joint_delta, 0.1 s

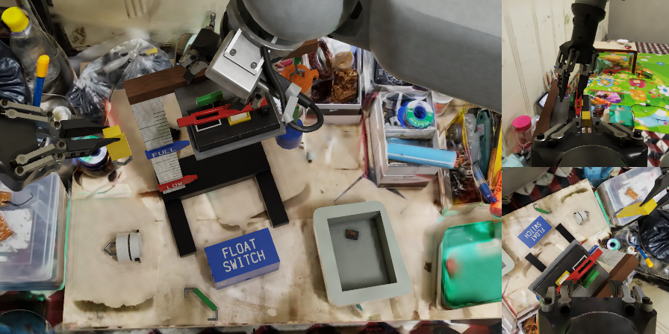R joints 57 59 -79 98 19 0 -64, 487 0 438, 15 28 -95, 45 84 32, 52. L joints -7 -7 41 -115 -68 15 44, 422 111 476, 25 -87 -42, -96 -28 0, 12. Camera 121 -30 1148, 36 -2 -93, -4 -100 0

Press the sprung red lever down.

R498502499501500500500499 L500500500500500500500488
